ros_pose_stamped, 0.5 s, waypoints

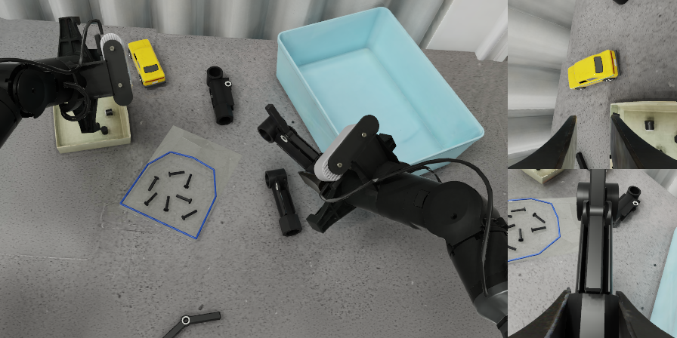R 327 -158 159, 59 49 -64, 73 -66 17, 30. L 492 151 145, 71 -26 -65, -70 -17 -70, 21. Camera 0 -3 714, 50 -10 -86, -2 -99 11
right_pose: {position: {x: 0.3272, y: -0.1580, z: 0.1592}, orientation: {x: -0.811, y: -0.401, z: -0.414, w: 0.097}}
right_gripper: {position: 0.0300}
left_pose: {position: {x: 0.4924, y: 0.1513, z: 0.1451}, orientation: {x: -0.660, y: 0.623, z: -0.386, w: 0.164}}
left_gripper: {position: 0.0212}

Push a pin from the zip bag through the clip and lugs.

right_pose: {position: {x: 0.3214, y: -0.1514, z: 0.1514}, orientation: {x: -0.816, y: -0.398, z: -0.399, w: 0.126}}
right_gripper: {position: 0.0000}
left_pose: {position: {x: 0.4194, y: 0.0838, z: 0.0748}, orientation: {x: -0.744, y: 0.598, z: -0.274, w: -0.114}}
left_gripper: {position: 0.0207}
